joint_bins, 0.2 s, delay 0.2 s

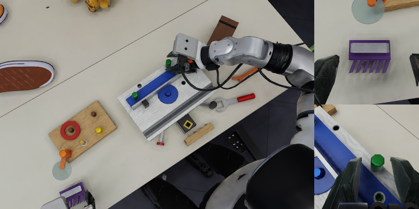R joints -69 -60 48 -2 76 46 7, 373 -74 108, 55 56 -62, 71 -70 0, 36. L joints 29 71 41 -12 -58 51 -28, 231 343 67, 65 -13 -75, -19 -98 1, 81. Camera 164 128 771, 20 -15 -97, -59 -81 1

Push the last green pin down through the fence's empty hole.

128 128 128 128 128 128 128 114 128 128 128 128 128 128 128 255
